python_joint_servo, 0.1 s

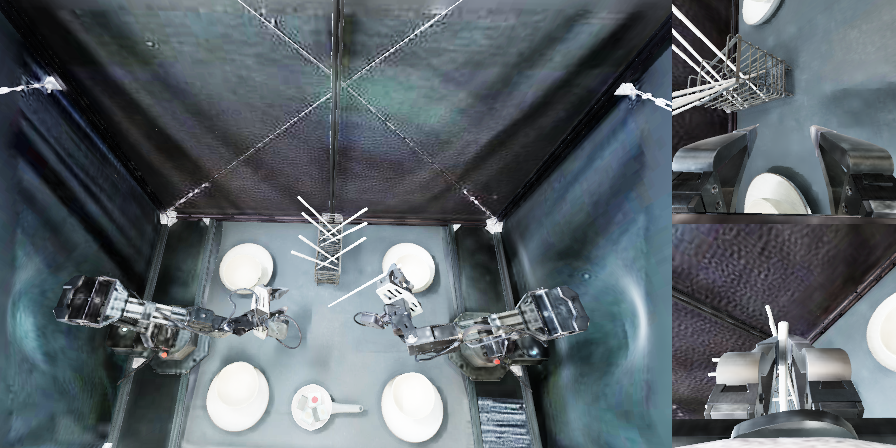R joints 11 -12 23 -67 91 -24, 143 -163 304, 92 9 -38, -24 -64 -73, 3. L joints -3 -17 56 78 36 -47, 101 136 127, 54 -58 -61, -72 5 -69, 50. Camera -206 5 1248, 45 -1 -89, 2 -100 2
right.servo_j([0.194, -0.206, 0.409, -1.165, 1.587, -0.423])
right.gripper.move(0.003)
left.servo_j([-0.051, -0.294, 0.976, 1.354, 0.620, -0.824])
left.gripper.move(0.050)

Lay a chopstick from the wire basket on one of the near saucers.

right.servo_j([0.384, -0.282, 0.478, -0.908, 1.608, -0.222])
right.gripper.move(0.000)
left.servo_j([-0.112, -0.211, 0.874, 1.363, 0.836, -0.580])
left.gripper.move(0.044)
